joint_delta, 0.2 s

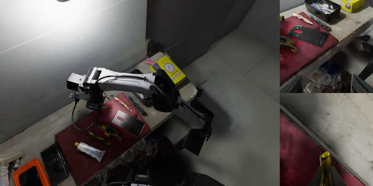R joints 18 136 128 -70 -1 -5, 485 -148 82, 19 8 -98, 39 -92 0, 10. L joints -64 60 32 1 -1 -1, 155 0 171, 41 -79 -46, -89 -46 0, 55. Camera 152 3 759, 25 -41 -88, -86 -52 0

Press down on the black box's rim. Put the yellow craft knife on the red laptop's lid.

R509518483505502502490 L502499508500502501501
